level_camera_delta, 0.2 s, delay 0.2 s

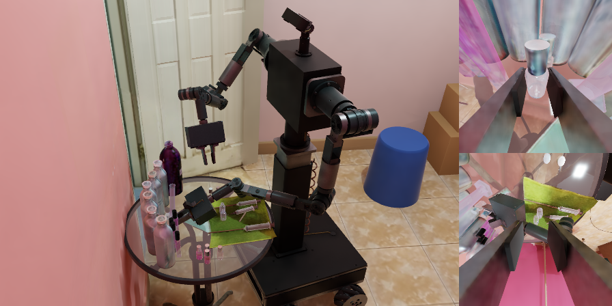R -82 1101 1552, 15 89 -44, 91 5 41, 28. L -213 1275 1387, -85 41 -32, -35 -1 94, 22. Camera 1303, 0 56 83, 100 0 0

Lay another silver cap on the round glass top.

R500503500501500500499 L527469515498518498489
